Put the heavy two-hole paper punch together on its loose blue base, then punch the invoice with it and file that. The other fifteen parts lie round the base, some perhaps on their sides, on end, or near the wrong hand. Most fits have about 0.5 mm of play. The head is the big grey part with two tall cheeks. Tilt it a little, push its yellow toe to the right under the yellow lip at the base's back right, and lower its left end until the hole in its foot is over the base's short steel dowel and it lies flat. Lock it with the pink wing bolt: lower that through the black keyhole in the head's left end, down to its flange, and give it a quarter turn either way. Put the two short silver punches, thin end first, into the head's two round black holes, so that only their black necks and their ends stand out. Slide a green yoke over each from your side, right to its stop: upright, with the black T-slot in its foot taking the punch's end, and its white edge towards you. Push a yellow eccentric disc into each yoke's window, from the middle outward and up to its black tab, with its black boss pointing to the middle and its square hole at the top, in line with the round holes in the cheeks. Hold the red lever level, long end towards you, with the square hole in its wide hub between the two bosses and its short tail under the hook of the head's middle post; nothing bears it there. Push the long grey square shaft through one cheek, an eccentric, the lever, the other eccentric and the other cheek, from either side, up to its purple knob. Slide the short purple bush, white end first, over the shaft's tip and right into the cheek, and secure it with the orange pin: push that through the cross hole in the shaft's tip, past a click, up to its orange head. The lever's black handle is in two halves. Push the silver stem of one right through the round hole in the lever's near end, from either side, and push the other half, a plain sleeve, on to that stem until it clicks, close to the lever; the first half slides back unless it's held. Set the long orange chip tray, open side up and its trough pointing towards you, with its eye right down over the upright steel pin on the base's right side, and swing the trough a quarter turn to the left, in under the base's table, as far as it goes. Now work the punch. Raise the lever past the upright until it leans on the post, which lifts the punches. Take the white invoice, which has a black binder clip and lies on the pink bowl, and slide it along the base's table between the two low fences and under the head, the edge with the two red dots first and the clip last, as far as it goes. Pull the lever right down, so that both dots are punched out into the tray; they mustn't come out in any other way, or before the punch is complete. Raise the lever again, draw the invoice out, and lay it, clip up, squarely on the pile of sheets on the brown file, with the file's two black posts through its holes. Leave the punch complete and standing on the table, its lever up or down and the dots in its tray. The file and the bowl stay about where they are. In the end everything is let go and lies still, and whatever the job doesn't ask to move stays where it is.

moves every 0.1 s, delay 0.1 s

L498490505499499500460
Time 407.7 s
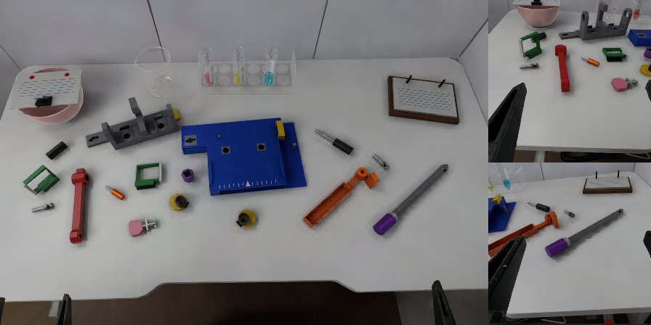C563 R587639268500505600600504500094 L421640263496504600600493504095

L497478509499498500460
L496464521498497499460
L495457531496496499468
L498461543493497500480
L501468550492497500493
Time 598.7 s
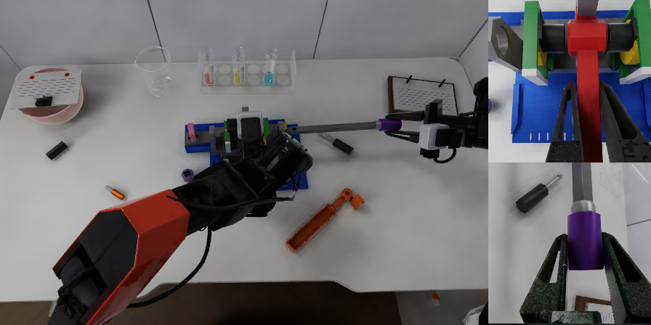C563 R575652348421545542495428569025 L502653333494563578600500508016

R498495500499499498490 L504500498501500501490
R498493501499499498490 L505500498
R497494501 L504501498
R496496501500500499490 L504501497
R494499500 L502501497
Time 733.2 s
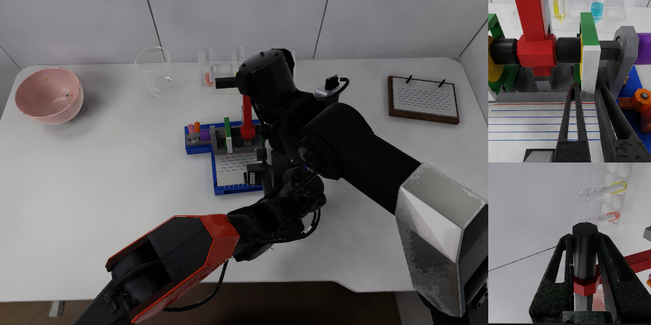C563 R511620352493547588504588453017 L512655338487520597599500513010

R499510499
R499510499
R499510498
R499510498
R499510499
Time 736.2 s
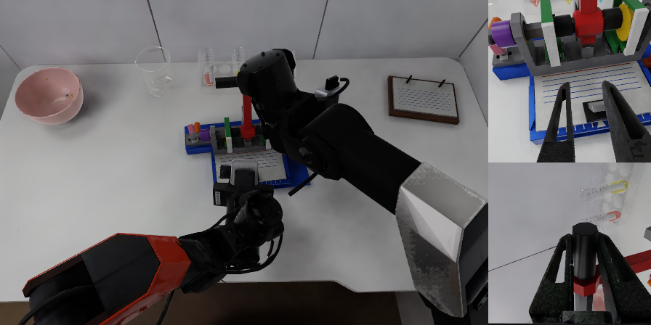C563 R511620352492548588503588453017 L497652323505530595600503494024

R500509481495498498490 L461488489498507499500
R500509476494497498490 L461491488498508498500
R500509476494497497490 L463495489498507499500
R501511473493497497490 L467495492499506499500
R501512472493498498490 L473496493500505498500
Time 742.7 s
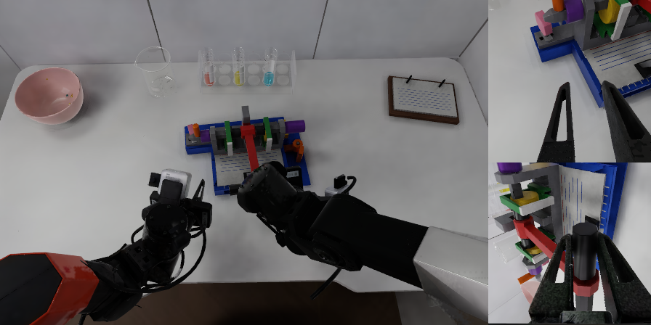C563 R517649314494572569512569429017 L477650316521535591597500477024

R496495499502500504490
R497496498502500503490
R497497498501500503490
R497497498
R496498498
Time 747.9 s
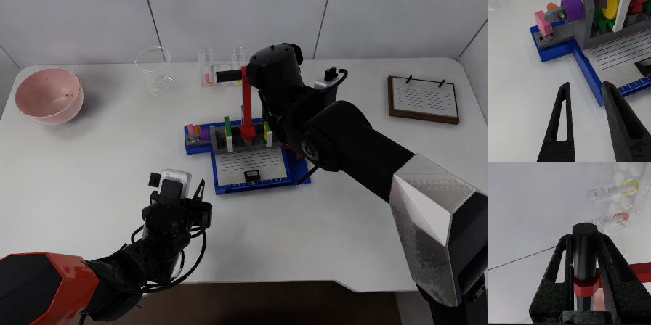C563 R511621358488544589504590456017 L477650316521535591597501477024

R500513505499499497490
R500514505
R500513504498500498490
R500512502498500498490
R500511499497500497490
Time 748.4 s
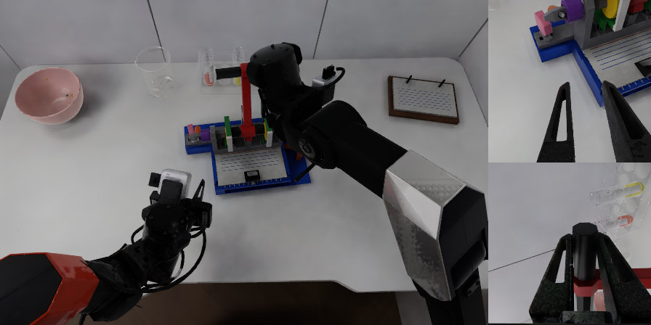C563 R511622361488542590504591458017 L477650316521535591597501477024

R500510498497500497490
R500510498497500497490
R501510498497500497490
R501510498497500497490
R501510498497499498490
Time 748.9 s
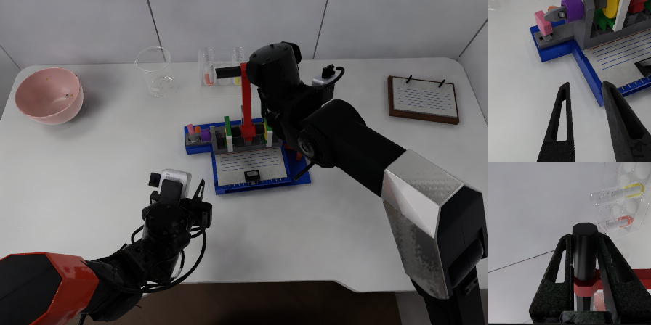C563 R511622361488542590504591458017 L477650316521535591597501477024

R501510498497500498490
R500510497497500497490
R500510497498500497490
R501510498498500497490
R500511498497499498514
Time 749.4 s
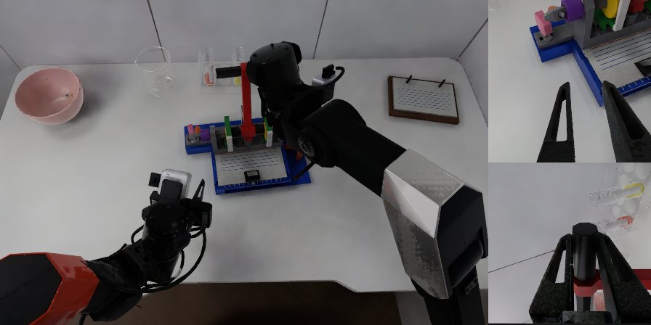C563 R511623362488542590504591458017 L477650316521535591597501477024

R500512499497499499512
R499511499498500499508
R499506499
R500506499
R500506498
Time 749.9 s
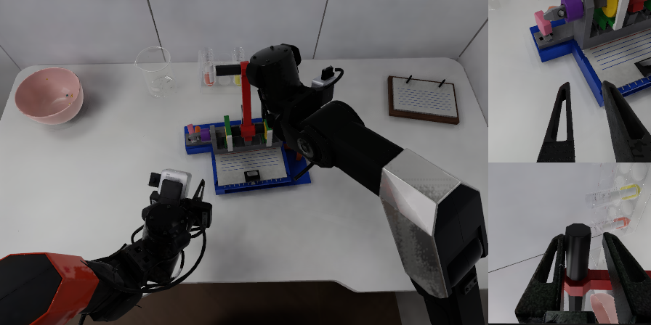C563 R511624362488543589505590457029 L477650316521535591597501477024

R499506498
R499506498
R500505498
R500505498
R500506494
R500506490
R500502482
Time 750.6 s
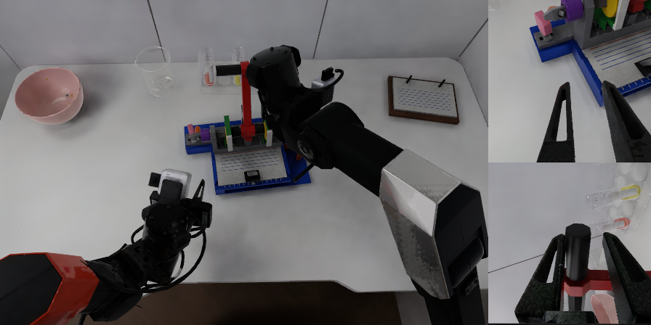C563 R511624361488542590505591458029 L477650316521535591597501477024

R501498477497499499500
R500499475497497494509
R498503477498495490509
R496506480500493486505
R494507480501491484500
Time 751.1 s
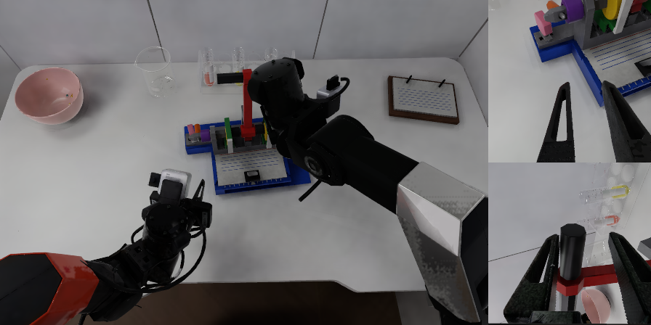C563 R512622353490542590516590460039 L477650316521535591597501477024

R492511480500491483500
R492515480499491482500
R489519480499490482500
R488524478498489481500
R487528477497489480500
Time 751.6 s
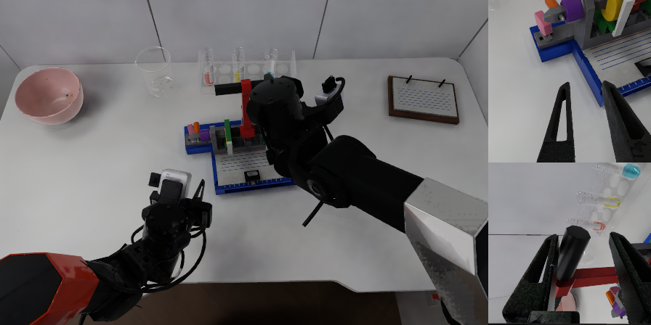C563 R513621347492536593543585470039 L477650316521535591597501477024

R487533477496488479500
R485539476495487479500
R483544475494487478500
R482550474492487477500
R480556473491486476500
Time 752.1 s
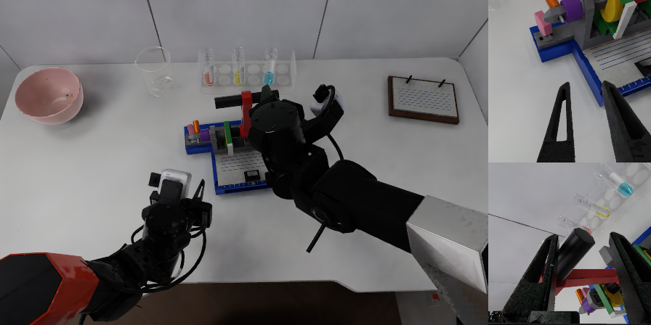C563 R513620341494530595565573481039 L477650316521535591597501477024

R480562473491485474500
R484566474491486473500
R500500500500500500500
R500500500500500500500
R498497504502498497500
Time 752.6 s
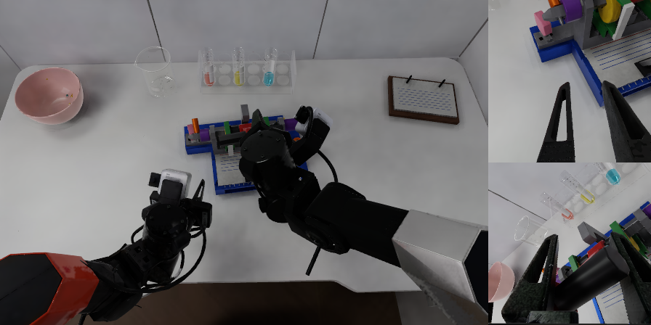C563 R510627337492533594576563484040 L477650316521535591597501477024

R499498501502498498500
hold
hold
R498499500500500502500
R498499500499501505500
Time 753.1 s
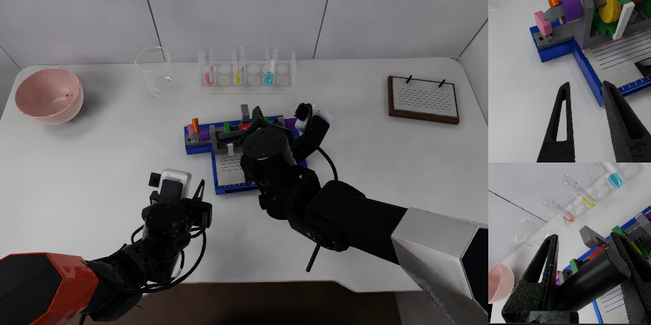C563 R510627337492532594576563485040 L477650316521535591597501477024

R498499500499502510500
R498498501499503513500
R499496501499504514500
R499490501501504516500
R499484501502504517500
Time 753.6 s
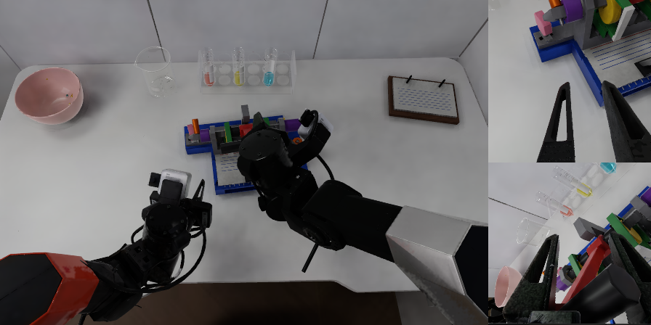C563 R510632337491537592564573476039 L477650316521535591597501477024

R500482502503505518500
R501482502503505518500
R501481502503505518500
R501481502503505518500
R501480502503505518500
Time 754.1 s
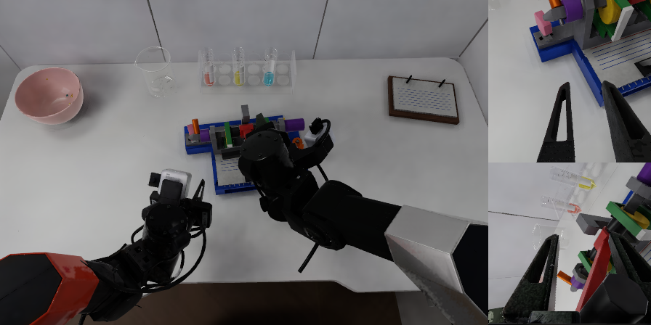C563 R510633336490539592543585469039 L477650316521535591597501477024

R501479502503505518488
R500478502503505518488
R500478502503505518493
R500478502503505519500
R501478502504504516500
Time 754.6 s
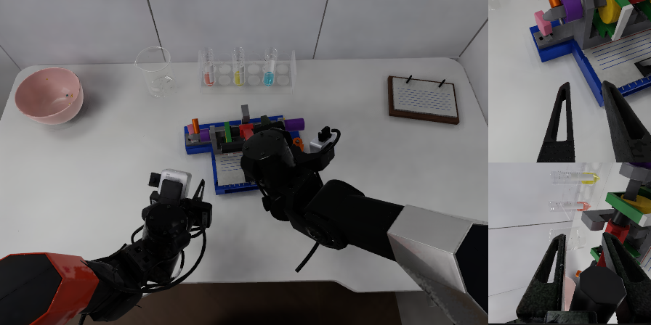C563 R510633336488540591518591463028 L477650316521535591597501477024

R501479502504503512500
R501480502504502508500
R501480503504501506500
R501479503504501505500
R501479503505501505500
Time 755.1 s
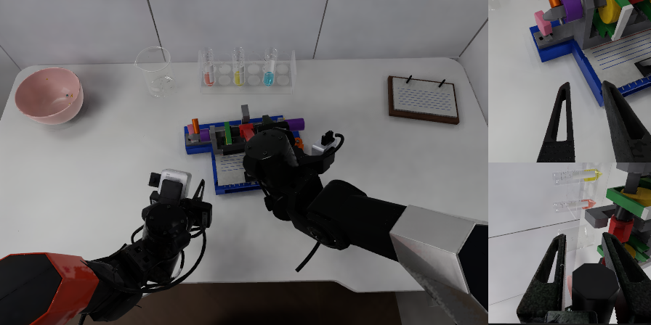C563 R510634336487540591512591461028 L477650316521535591597501477024

R500479502505501505500
R500484502504501504500
R500490501502501503500
R500493501
R500495500
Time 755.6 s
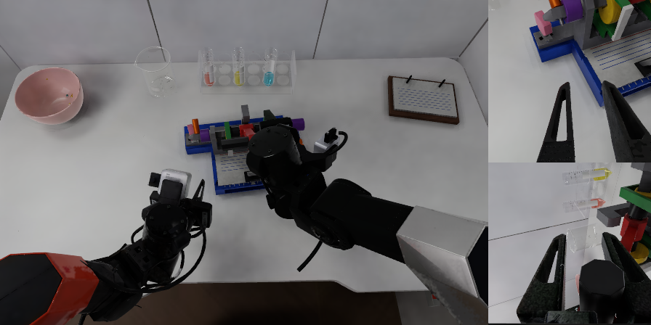C563 R510629337487536592508593464028 L477650316521535591597501477024

R500498500
hold
hold
hold
R499500500500499499481
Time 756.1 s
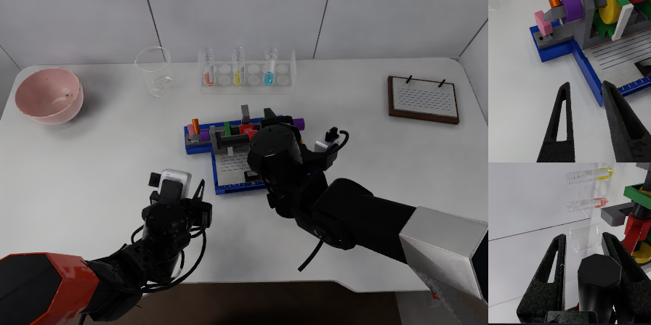C563 R510628337486536592507593465028 L477650316521535591597501477024

R499500500500499499481
R499500500500499499489
R500500500500499499490
R500500500500499499490
hold
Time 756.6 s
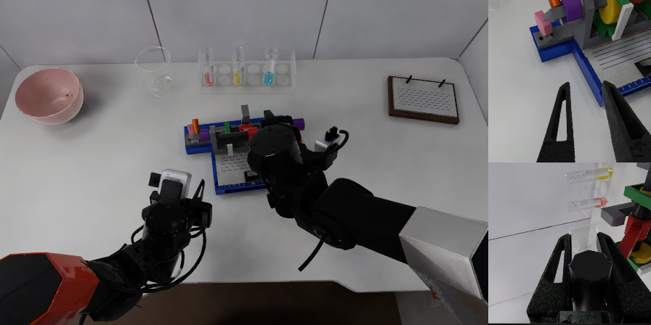C563 R510628337486536592508593465019 L477650316521535591597501477024

R499497505
R498495509
R498490519
R498488524501501501490
R498488529
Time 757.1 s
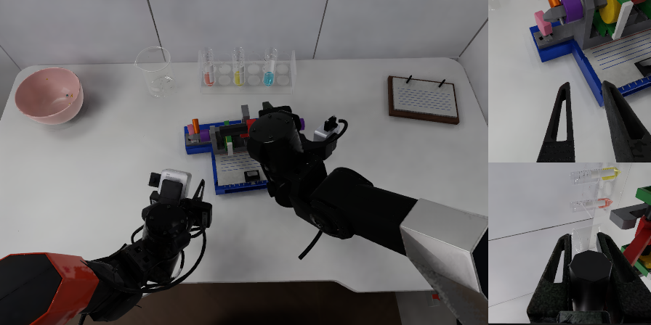C563 R510625343486536592508593465019 L477650316521535591597501477024

R498490530
R497493531
R497495532501501501490
R497499532
R497501529
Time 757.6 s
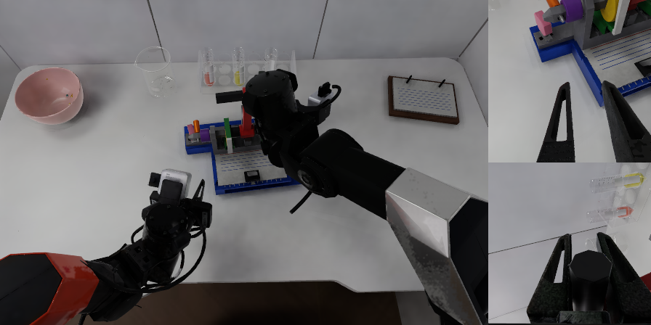C563 R508622356486535593507594466019 L477650316521535591597501477024

R498502520
R499503518
R499503517
R499504517
R500504514
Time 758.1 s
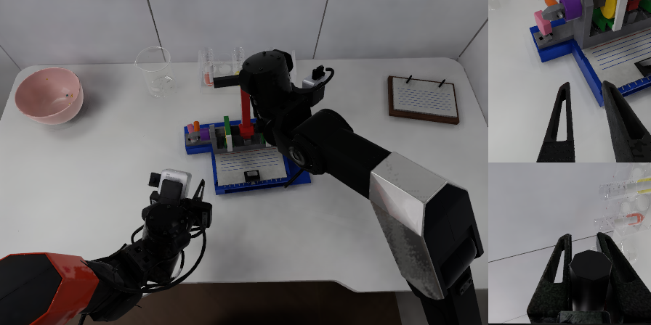C563 R507623364486535593507594466019 L477650316521535591597501477024

R500503512
R500503511
R500504511
R500504511
R500503510
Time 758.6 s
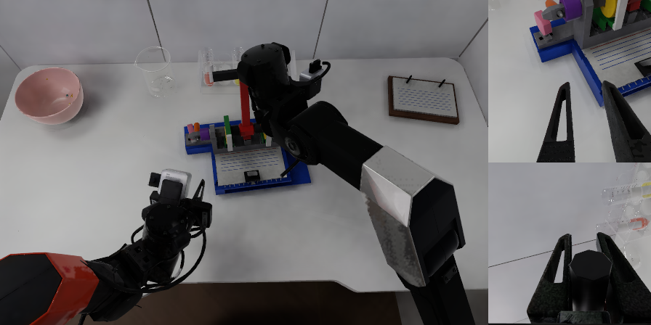C563 R506624368486535593507594466019 L477650316521535591597501477024

R500502507
R501502504
R501501503
R501501503
R501501502
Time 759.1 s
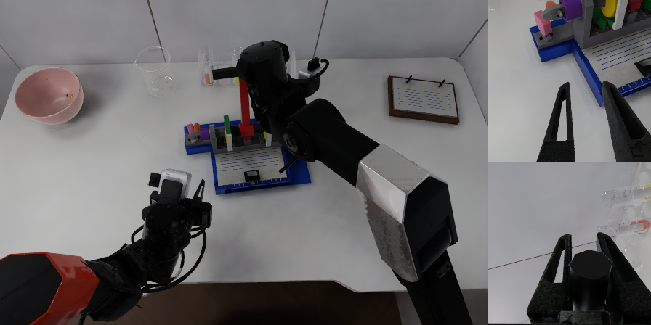C563 R506624369486535593507594466019 L477650316521535591597501477024

R501501502
R501501502
R501501502
hold
hold
hold
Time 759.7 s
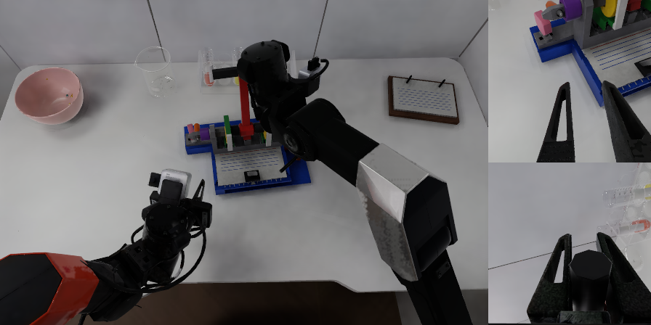C563 R506624369486535593506594466019 L477650316521535591597501477024

hold
R499500499500500499526
R497499498500499499526
R496500498499498499518
R496503497
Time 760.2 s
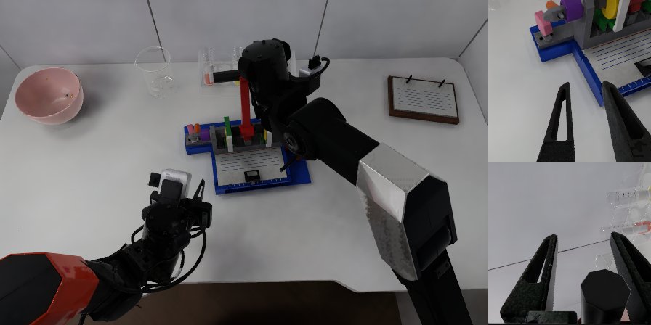C563 R506623370486533593506594467043 L477650316521535591597501477024

R497504497
R498505497
R498506497
R498505497
R498503497
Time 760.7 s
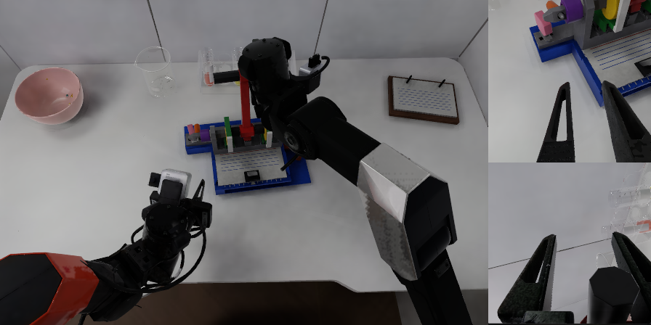C563 R506623370486534593507594467043 L477650316521535591597501477024

R498502498
R499501499
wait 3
R498501500
R497501501500499499500
R497502503
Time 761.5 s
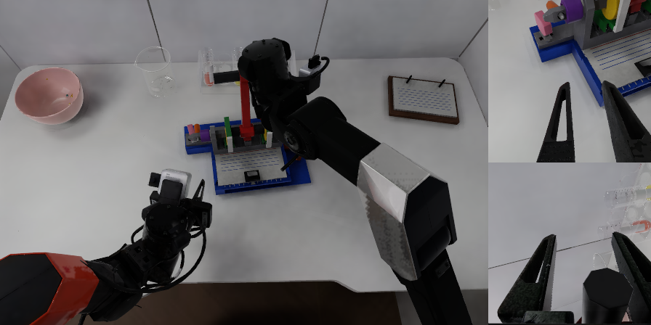C563 R506624370486535593508594466043 L477650316521535591597501477024

R498502505
R499502506
R500502506
R499502506
R499503506
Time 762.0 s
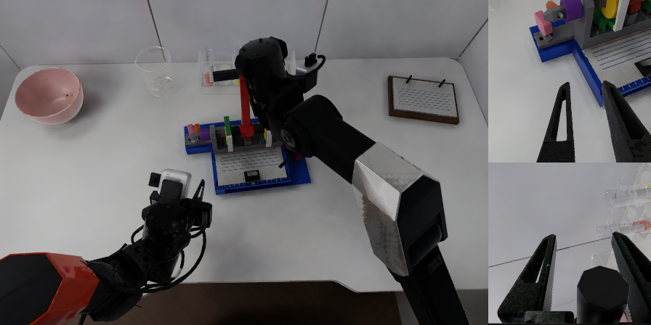C563 R505625371485535592509594466044 L477650316521535591597501477024

R499504506
R499505506
R499505506
R500500500
R500500500
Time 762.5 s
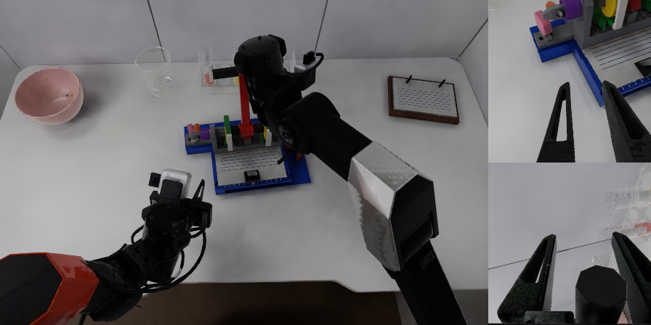C563 R504625373485535593509594466044 L477650316521535591597501477024

hold
hold
hold
hold
R500497497
R500495493
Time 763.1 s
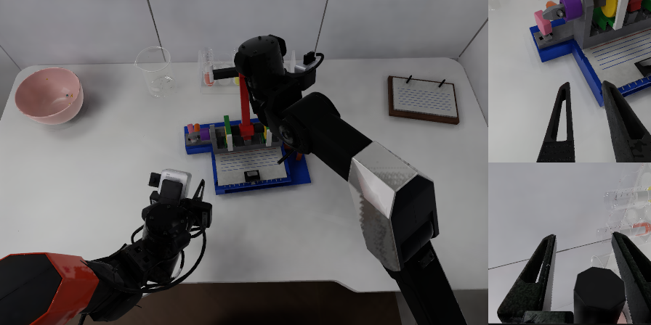C563 R504625373485535592509594466044 L477650316521535591597501477024

R501495490
R501492489
R501492489
R501494490
R501496493
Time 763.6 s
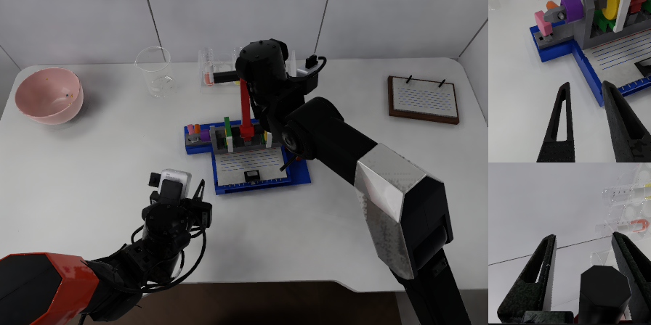C563 R505624369485535592509594466044 L477650316521535591597501477024

R501496493
R501496492
R500495492
R500495495
R500497497
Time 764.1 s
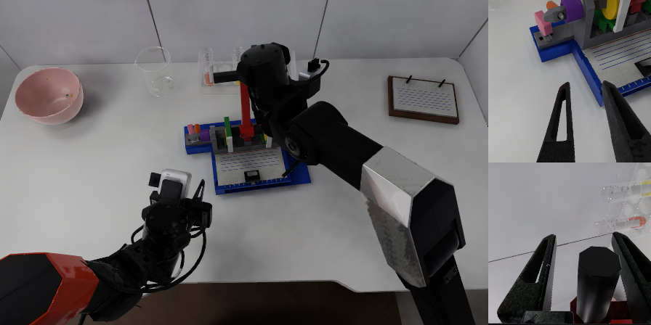C563 R505623367485535592510594466044 L477650316521535591597501477024

R500498498
R500498498
R500498498
R500498499
R500498499
hold
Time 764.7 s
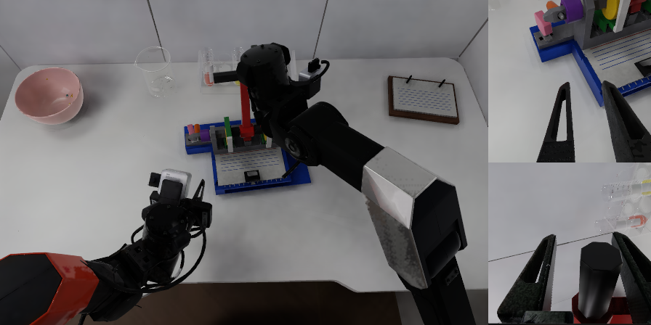C563 R505623366485535592509594466044 L477650316521535591597501477024

hold
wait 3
R501498494 L493500493
R502496488 L486500486
R502491477 L482499482
R503488470 L482496482
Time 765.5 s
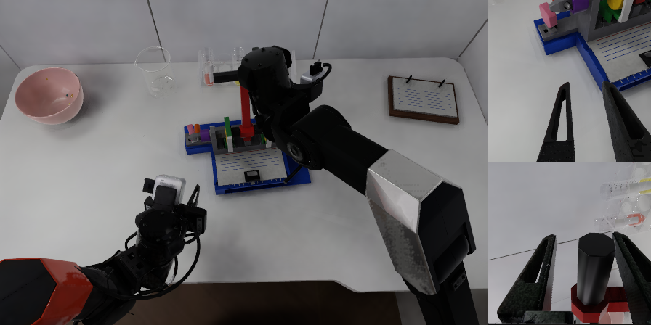C563 R506622362486535593509594466044 L473651312521536591597501477024

R503487466 L489496489
R504488467501499499500 L496496495
R502496474501497493494 L500497499
R500502479501495487494
R499507484501494484500
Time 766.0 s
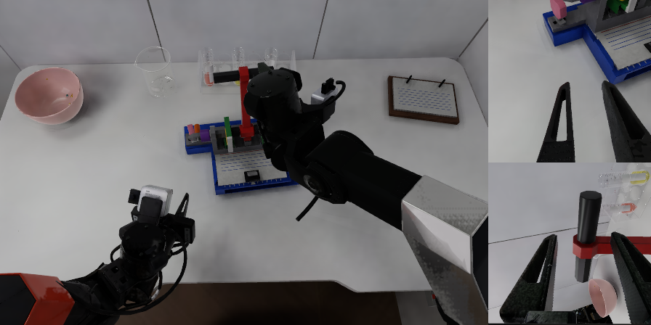C563 R508617348485534593517593469039 L470650309521535591597501477024

R498510486501494482500
R498510487502494482500
R497510487502493483500
R498512487501493483500
R499513487501494482500
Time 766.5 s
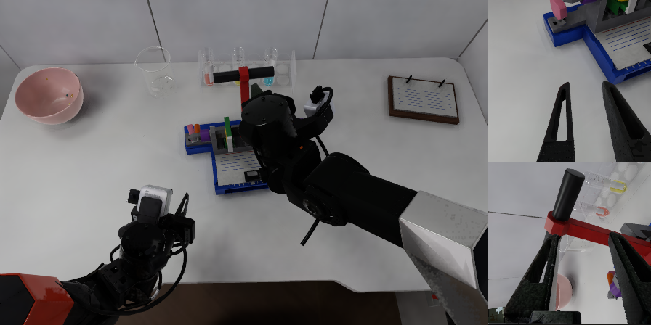C563 R507622342486535593549584476038 L470650309521535591597501477024

R498514487502494482500
R497515487502493483500
R498517486501493483500
R499518487501494482500
R498520487502494482500
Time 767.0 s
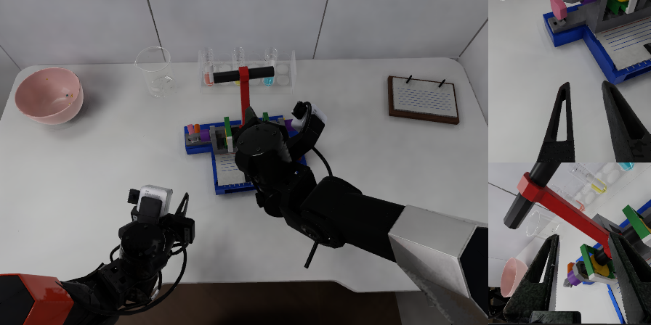C563 R506629336487535593574566486038 L470650309521535591597501477024

R497523487502494482500
R498526487501494482500
R498526487501493482500
R498529487501493481500
R498530487501494481500
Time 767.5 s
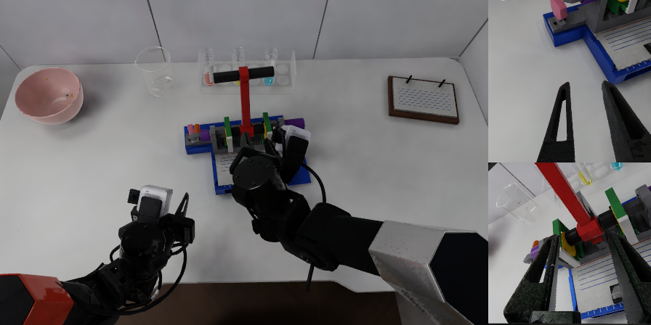C563 R506638330487533593591541498038 L470650309521535591597501477024

R498532487500494481500
R498531488500494483500
R499522492500496489500
R499519493500497490500
R499516494501497490500
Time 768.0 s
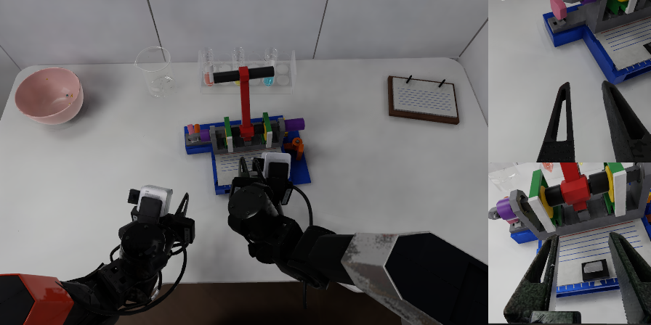C563 R505649325488533593598518506038 L470650309521535591597501477024

R499517494500496491500
R500516495500497492500
R500512496500498494500
R499512496500498494500
R500511496500498494500
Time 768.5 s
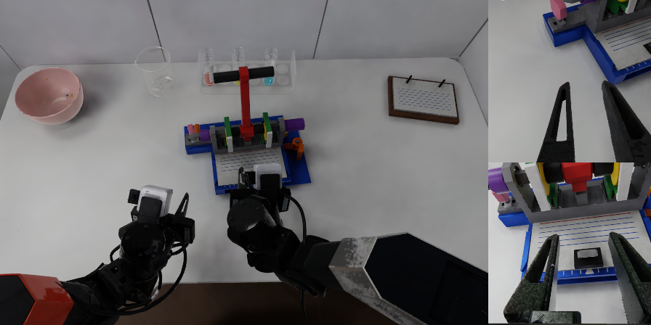C563 R505654323487533594599507511038 L470650309521535591597501477024

R500511497500498494500
R500511497500498494500
R500508498500499496500
R500506498
R500504499
